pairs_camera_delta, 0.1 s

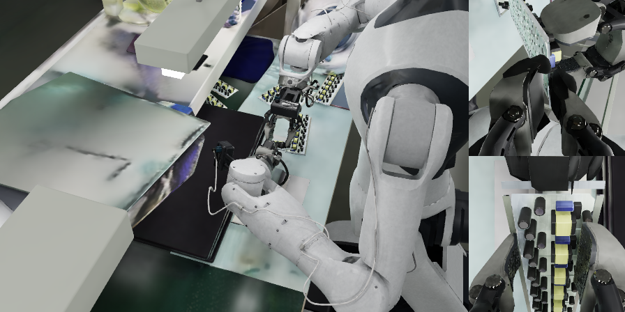R 116 -36 1238, -23 97 10, -94 -25 23, 43. L 97 -19 1194, 31 -35 89, 15 -90 -40, 1. Camera 1044, 0 -70 -72

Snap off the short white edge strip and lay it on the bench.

R: position x=+1 y=+1 z=-2 rotation rx=-0.2 ry=-0.1 rz=-0.2 grip=-43 | L: position x=-1 y=+9 z=-8 rotation rx=+6.5 ry=+2.0 rz=-1.8 grip=-1
